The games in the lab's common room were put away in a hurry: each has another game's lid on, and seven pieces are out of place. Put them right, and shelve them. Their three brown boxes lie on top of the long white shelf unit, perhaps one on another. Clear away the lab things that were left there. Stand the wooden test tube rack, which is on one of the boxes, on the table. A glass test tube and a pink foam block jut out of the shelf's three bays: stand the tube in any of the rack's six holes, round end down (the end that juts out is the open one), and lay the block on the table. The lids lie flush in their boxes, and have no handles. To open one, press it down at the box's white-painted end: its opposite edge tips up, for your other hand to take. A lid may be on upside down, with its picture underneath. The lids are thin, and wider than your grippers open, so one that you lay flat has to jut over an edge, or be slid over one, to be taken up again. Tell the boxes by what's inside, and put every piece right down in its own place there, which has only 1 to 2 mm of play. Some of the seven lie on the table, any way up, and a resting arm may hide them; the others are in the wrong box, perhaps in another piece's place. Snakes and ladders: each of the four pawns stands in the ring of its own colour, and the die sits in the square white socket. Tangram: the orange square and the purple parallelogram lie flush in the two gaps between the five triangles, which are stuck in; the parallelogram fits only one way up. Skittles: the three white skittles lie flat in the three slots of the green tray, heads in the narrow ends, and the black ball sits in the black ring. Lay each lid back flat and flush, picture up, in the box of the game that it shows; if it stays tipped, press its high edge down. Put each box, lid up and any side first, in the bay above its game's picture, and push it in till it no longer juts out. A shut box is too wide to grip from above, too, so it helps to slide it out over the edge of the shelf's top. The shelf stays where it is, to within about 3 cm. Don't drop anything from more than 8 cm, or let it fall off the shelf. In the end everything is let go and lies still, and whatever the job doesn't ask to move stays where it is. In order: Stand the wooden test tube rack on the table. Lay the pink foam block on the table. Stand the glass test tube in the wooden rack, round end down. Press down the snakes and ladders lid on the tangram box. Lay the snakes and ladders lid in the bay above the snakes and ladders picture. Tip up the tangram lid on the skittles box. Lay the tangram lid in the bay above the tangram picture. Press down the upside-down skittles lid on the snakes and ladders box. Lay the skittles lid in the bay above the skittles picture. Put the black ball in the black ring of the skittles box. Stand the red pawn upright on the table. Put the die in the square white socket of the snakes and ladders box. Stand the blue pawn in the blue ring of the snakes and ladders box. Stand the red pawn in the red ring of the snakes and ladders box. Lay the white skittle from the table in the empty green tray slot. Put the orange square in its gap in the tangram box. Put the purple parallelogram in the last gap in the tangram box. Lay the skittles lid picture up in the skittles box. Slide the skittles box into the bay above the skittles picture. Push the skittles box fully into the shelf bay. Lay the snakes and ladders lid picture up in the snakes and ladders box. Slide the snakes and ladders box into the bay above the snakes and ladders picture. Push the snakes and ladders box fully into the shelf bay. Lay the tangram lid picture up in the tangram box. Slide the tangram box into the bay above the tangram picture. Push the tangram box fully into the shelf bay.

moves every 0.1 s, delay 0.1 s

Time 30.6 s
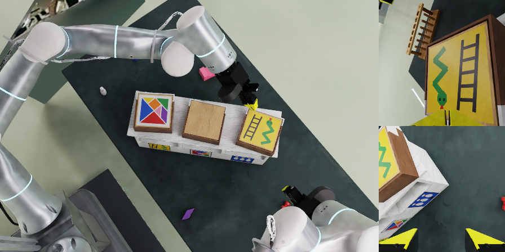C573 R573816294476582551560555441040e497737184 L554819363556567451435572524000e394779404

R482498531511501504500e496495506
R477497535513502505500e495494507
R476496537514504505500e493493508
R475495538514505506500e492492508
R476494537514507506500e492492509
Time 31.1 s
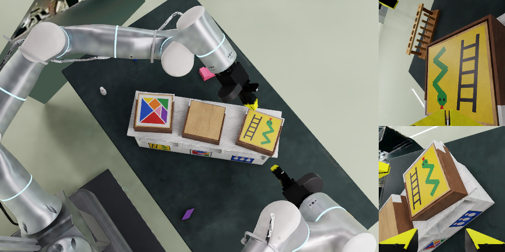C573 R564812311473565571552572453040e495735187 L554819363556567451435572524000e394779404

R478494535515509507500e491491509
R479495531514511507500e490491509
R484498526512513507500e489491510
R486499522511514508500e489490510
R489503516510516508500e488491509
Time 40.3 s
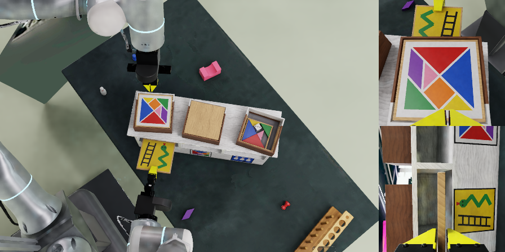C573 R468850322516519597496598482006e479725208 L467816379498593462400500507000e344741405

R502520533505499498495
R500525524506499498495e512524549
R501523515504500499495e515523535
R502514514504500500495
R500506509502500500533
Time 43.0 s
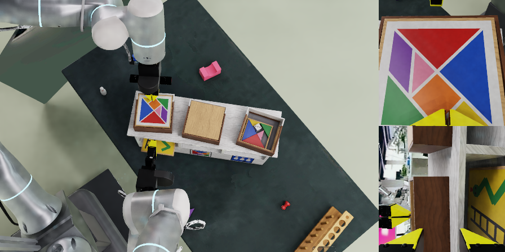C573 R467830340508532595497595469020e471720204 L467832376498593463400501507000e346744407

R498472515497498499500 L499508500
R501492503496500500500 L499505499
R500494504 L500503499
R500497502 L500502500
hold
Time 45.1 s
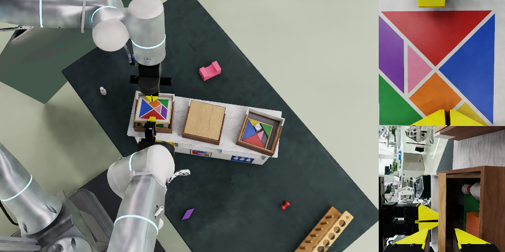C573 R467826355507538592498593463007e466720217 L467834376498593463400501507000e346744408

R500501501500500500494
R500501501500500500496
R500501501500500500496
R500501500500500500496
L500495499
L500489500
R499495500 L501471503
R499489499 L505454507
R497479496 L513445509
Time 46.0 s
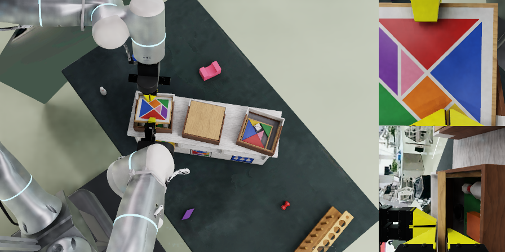C573 R468825354508539592497592461006e467720214 L466825378495592462400498508000e349744407

R495469496 L517446507
R499466490 L541466498500503498500
R504468485503499500495 L563485489500506498500
R521482465504501500495 L575500481500508499500
R535495448504502500495 L576505476500509500500
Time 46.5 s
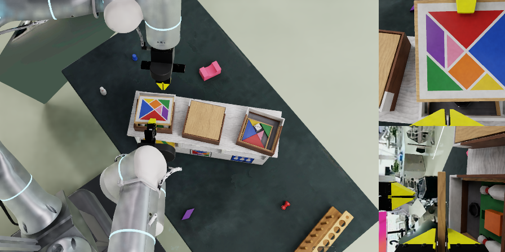C573 R472813345507536593500593464006e472721199 L487815378494593463401499515000e367749401

R545504437504504502495 L579503476499508499500
R542505437504504502495 L580501476499507499500
R535512436503504503495 L558502481500505499500
R529516437504503502495 L536502484500503498500
R526527441503503502495 L515501490
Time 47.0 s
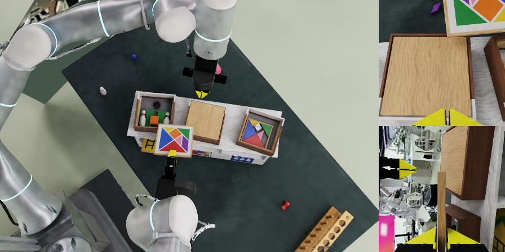C573 R489819316511530595499595470006e482728172 L512817371491593463403500524000e393759392

R525535446503504503495 L506498496
R527548460502504503495 L502496499
R530558471502504503495 L501495499
R531565483500504502495 L501496499
R530569491499504502495 L500497499
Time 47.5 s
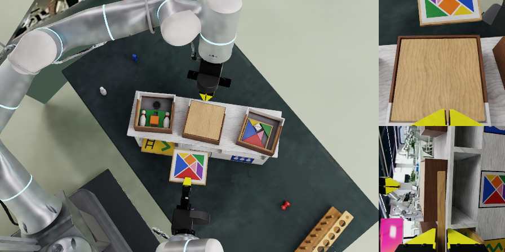C573 R499837304513523596499597477006e489735165 L513817371491593463403500524000e396760390

R522553515500503502495 L500498500
R516538533501502502495
R509524544503500500495
R506520545503500499495
R503521536504499498495
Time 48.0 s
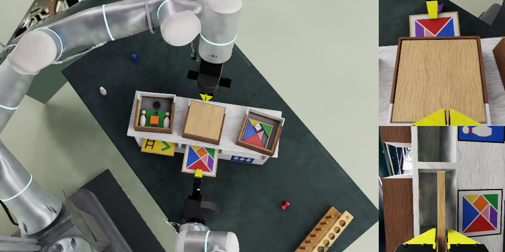C573 R508851320516516597497599484006e497737189 L513817371491593463403500524000e396760390

R501524527506499498495
R502520518505500500495
R501514514504500500495
R500505510502500499533
R500504503500500500533
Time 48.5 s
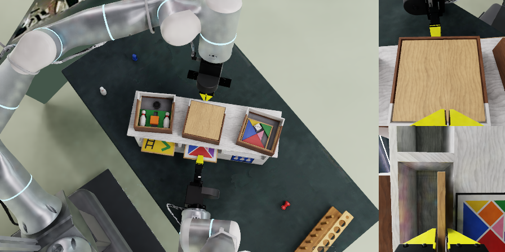C573 R508857330516507598499600493014e502742204 L513816371491593463403500524000e396760390

R500501501500500500524
R500500501500500500506
hold
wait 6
R499502492 L499510497
R498504485 L497520494500499500500
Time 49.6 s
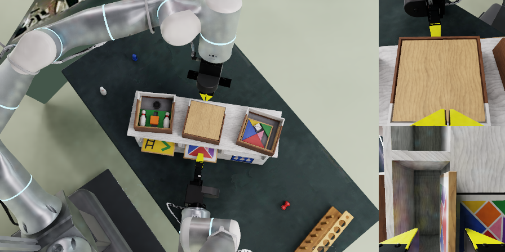C573 R508857330516507599500600493038e502742204 L513817370492593464403501524000e395760391

R497503474 L494530492500498501500
R497501466 L493535493
R498476486495502502500 L494530497
R500453508491504503500 L496525501
R496426531494503500500 L499517502
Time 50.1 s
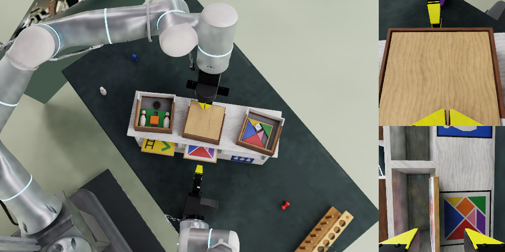C573 R508854321519518596495598482038e498738196 L512829367492593463403501522000e393762394

R494422536493502499500 L499512502
R492423539495500498480 L499511500
R491422542497498496480 L499511500
R495449526496499498489 L499511501
R497473513496500499500 L500510501
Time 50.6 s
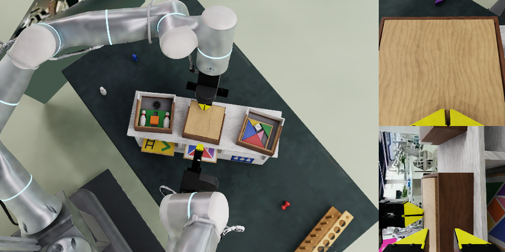C573 R507824335523532592491595469019e484726193 L512832368492593463402501522000e393763395

R499493503497500500500 L500508501
R498497503 L500506500
L500504500
L500504501
L499503501
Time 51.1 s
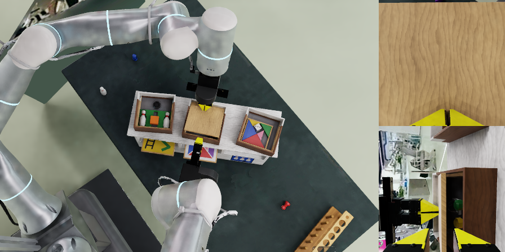C573 R507823335522534591491594467019e482725194 L512833368492593463403500522000e393763395

L500502500
hold
hold
hold
R502501506499500500500
R503502513498500500500
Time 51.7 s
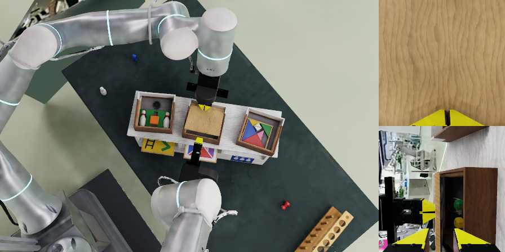C573 R507823337523535591491594466019e481725197 L512834368492593463402500522000e393764395

R503503519497499500500
R503504521497499500500
R502505519
R503508516
R505509511
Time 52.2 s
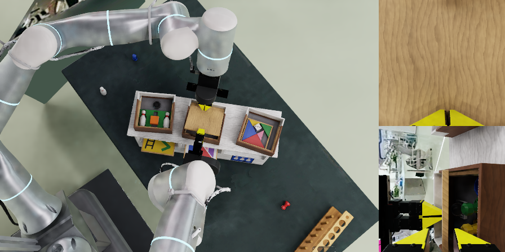C573 R508824344522537590492593464019e480725205 L512834368492593463402500522000e393764395

R504507509
R503505505
R503503502
R503502499
R502502499
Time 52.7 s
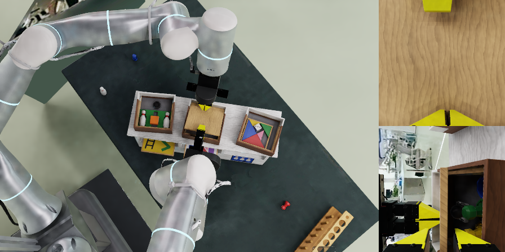C573 R509826347522538590491593463019e480726209 L512834368492593463402500522000e393764395

R502501499
R502501499
R502501499
R502501499
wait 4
R500500500500499500482
R500500500500499500482
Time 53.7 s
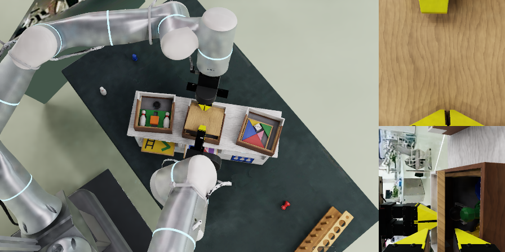C573 R510826347522538590491593463007e480726209 L512834368492593463402500522000e393764395

R498500500500500500494
R498500500500500500495
R499500500500500500495
R499500500500500500495
L500496500
L500491500
R498494499 L501478502500500500536
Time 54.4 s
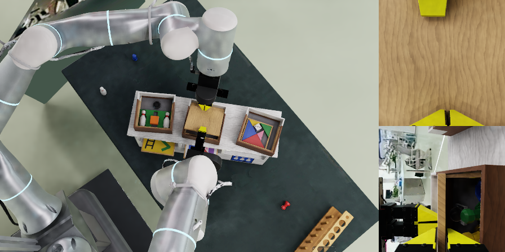C573 R510826347522537590491593464006e480726208 L512834368491593463403500522000e394763394

R498489498 L503466505500500500536
R497478497 L507455508500500499526
R495470496 L510449508500501498507
R497467494505499503495 L508460504
R500470491510500507495 L505472500
